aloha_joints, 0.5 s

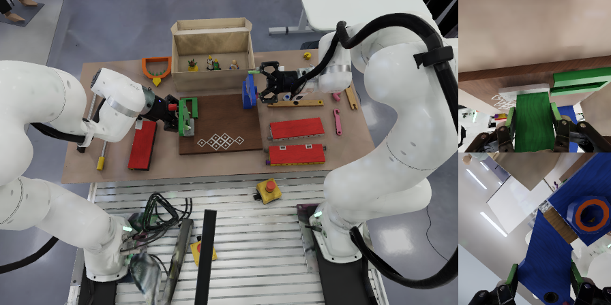R joints -6 8 8 -142 92 92 -21, 433 -128 174, 0 100 -1, -62 0 -79, 76. L joints -28 -8 0 -152 -72 144 -55, 367 108 65, 1 -67 -74, 100 0 1, 53. Camera -193 -21 939, 43 -2 -90, -7 -100 -1
[-0.492, -0.138, 0.002, -2.647, -1.256, 2.510, -0.952, 0.63, -0.110, 0.141, 0.144, -2.478, 1.604, 1.607, -0.359, 0.91]

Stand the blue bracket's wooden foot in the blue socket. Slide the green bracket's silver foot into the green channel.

[-0.492, -0.138, 0.002, -2.647, -1.256, 2.510, -0.952, 0.15, -0.108, 0.177, 0.143, -2.468, 1.598, 1.612, -0.389, 0.42]
